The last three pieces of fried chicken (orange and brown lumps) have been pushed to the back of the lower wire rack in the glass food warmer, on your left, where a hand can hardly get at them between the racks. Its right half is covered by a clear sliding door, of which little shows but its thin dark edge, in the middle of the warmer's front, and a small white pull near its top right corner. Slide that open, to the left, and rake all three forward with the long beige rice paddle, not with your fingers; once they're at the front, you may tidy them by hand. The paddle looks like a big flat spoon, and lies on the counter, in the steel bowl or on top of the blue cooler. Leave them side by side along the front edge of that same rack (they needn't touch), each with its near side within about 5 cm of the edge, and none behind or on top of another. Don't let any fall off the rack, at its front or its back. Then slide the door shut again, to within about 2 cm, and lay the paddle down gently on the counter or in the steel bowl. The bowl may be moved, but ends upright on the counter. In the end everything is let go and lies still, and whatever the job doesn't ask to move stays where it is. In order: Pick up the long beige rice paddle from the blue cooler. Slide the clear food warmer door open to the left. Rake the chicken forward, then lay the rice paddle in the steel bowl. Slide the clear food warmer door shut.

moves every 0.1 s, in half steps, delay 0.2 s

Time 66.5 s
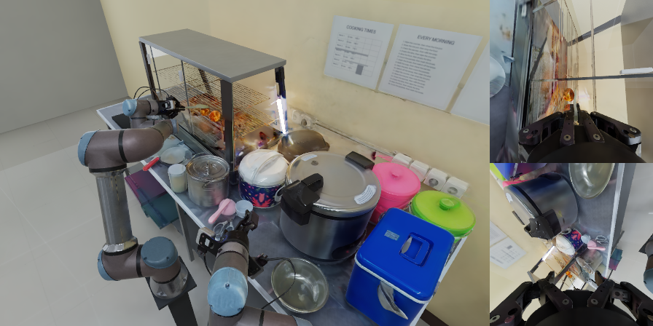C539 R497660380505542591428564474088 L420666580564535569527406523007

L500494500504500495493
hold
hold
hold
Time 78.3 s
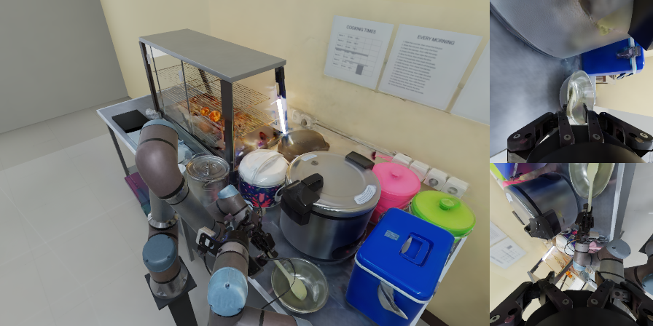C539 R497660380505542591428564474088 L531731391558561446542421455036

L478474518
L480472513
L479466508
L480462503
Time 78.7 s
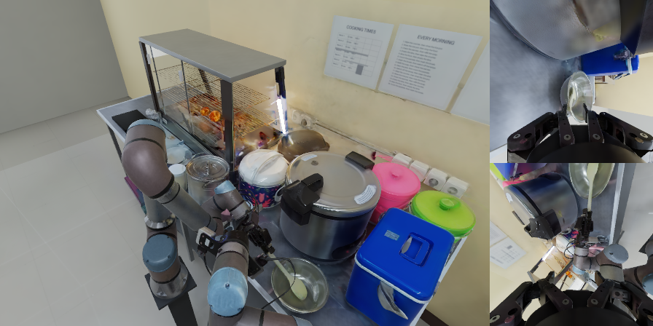C539 R497660380505542591428564474088 L527728394558561446542421455036

L481458495
L481458493
L486466492
L489476493
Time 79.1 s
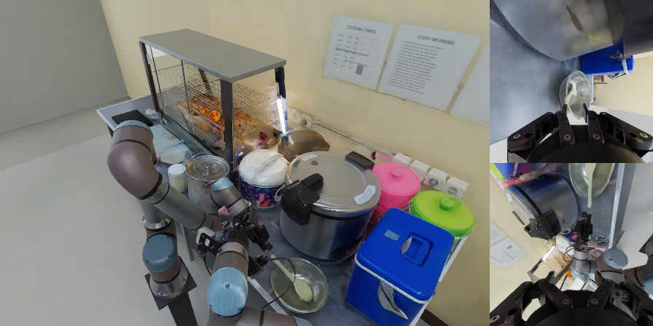C539 R497660380505542591428564474088 L525724394558561446542421455036

L494486494
L498494497
hold
hold
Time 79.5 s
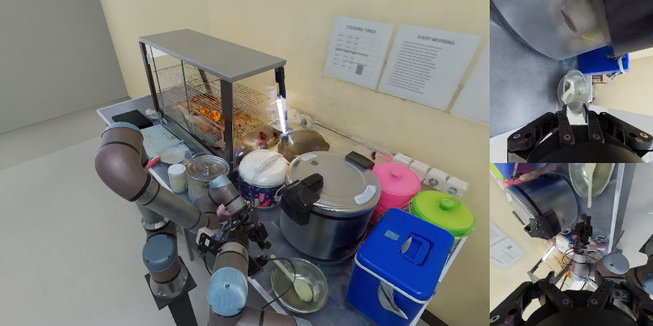C539 R497660380505542591428564474088 L524720393558561446542421455036

hold
L501496509502500499500
L503484536506496494500
L508468577510492487500
L507446630520486479500
L500424679527480472500
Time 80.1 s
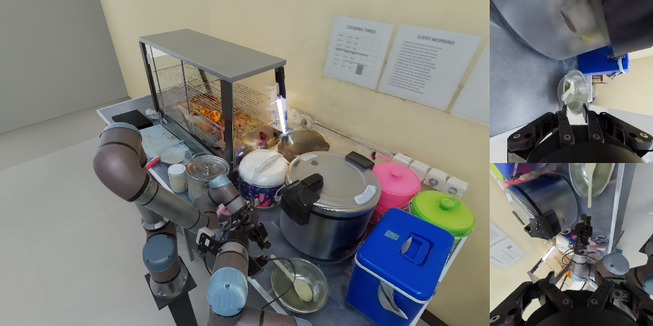C539 R497660380505542591428564474088 L524720394558561447542421455036

L482402727537474465500
L481418687531478474500
L457404712539474471500
L429390732544470473500
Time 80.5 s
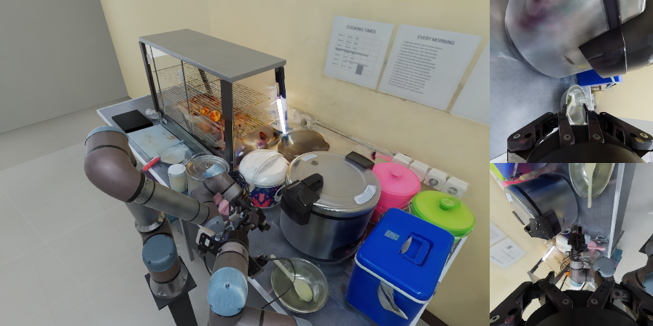C539 R497660380505542591428564474088 L524712413568559457537422450036

L435410688539476479500
L403394710546472479500
L373382717551470480500
L390402673543476485500
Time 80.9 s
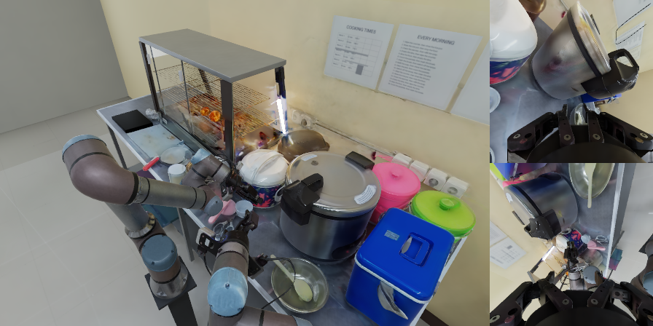C539 R497660380505542591428564474088 L517699441579556477534427440036

L361390679548472487500
L342386670550472490500
L370408632541478494500
L356404624543476497500
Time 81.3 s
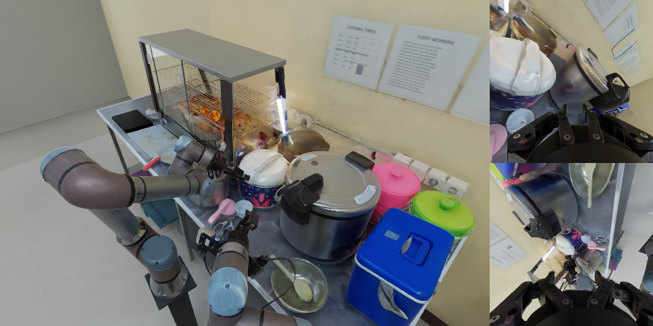C539 R497660380505542591428564474088 L504688461584554495537436432036

L355408608539478499500
L362414592538478500500
L384430571529482501500
L421452546520488502500
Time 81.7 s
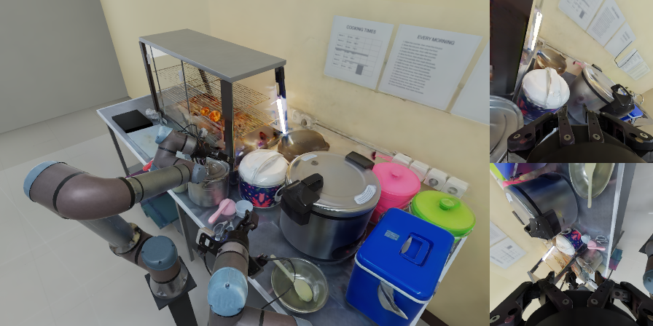C539 R497660380505542591428564474088 L485676479585551515544450425036

L451470528513492502500
L474484516507496500500
L488490507
L494494506
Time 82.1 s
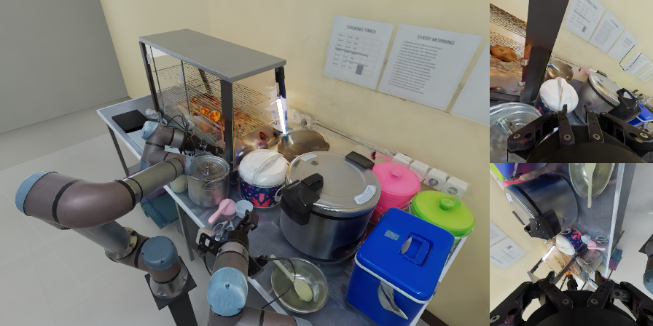C539 R497660380505542591428564474088 L476670484583550523548456424036

L498496504
L499496503
hold
hold
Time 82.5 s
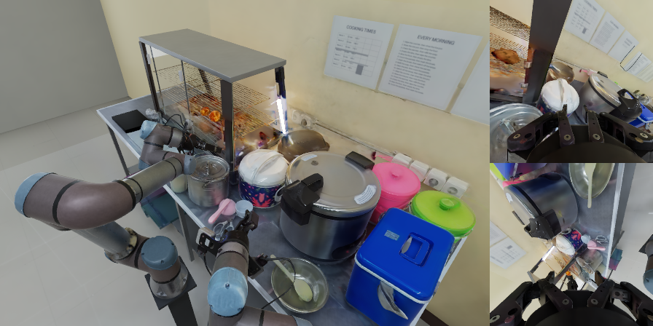C539 R497660380505542591428564474088 L475669484583550524548457424036

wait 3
L498498508
L493482535504496500500
L486462577510492501500
L474436626514484501500
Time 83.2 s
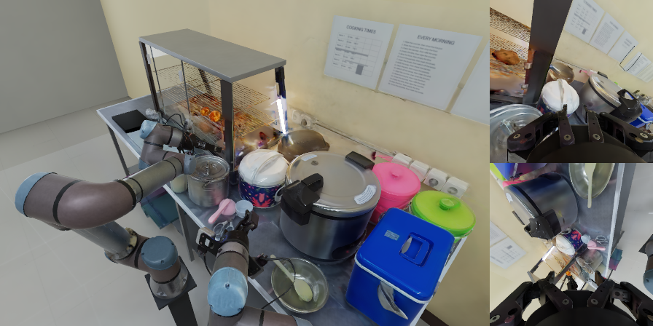C539 R497660380505542591428564474088 L475669485583550524548457424036

L460412679522478501500
L440394727527472502500
L446414688524476501500
L428406715527474502500
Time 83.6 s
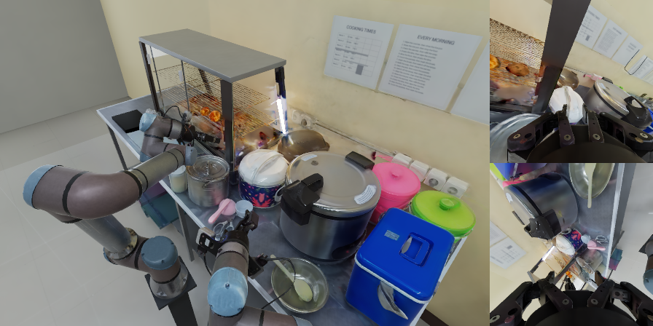C539 R497660380505542591428564474088 L472661501581548533553462424036

L405402739531470504500
L420422695525476503500
L393416723528470504500
L367416742531466504500
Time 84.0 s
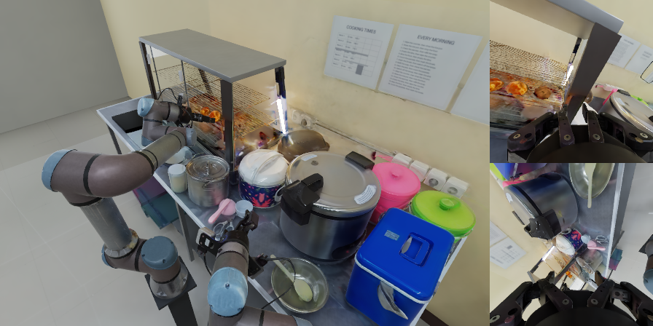C539 R497660380505542591428564474088 L465651524577545545561470426036

L388434696526472505500
L361432712529468506500
L339438719532466506500
L366452672525474506500
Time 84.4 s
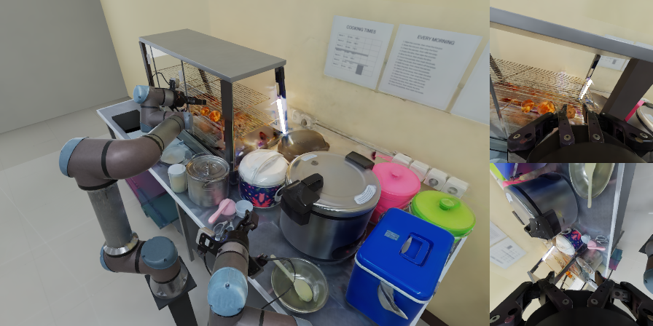C539 R497660380505542591428564474088 L450640554569539561571481432036

L346454677526472505500
L334460670528470507500
L323464667528470507500
L326470652526470508500
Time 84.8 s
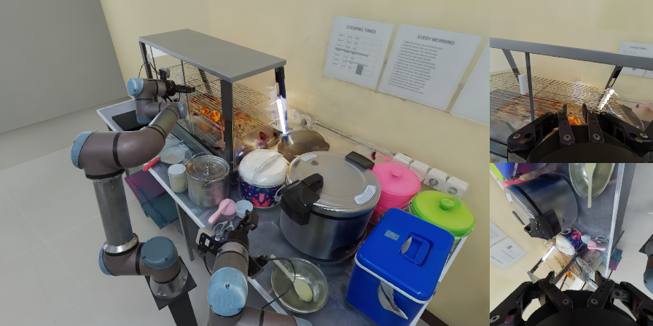C539 R497660380505542591428564474088 L434635574561534572578489439036

L345478626523474507500
L380486590517480504500
L421492558511488503500
L452496532506492501500
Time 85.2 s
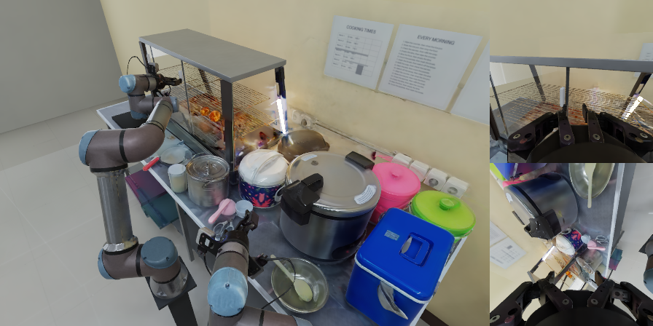C539 R497660380505542591428564474088 L412630594550526583586498449036

L475498517
L486500508
L493500504
L497500502
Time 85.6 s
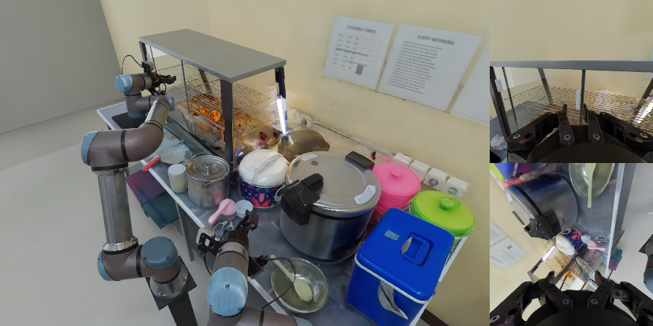C539 R497660380505542591428564474088 L407630598547524585587500451036

hold
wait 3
L509502506502508499492
L517504513503514498492
L524506520503522498492
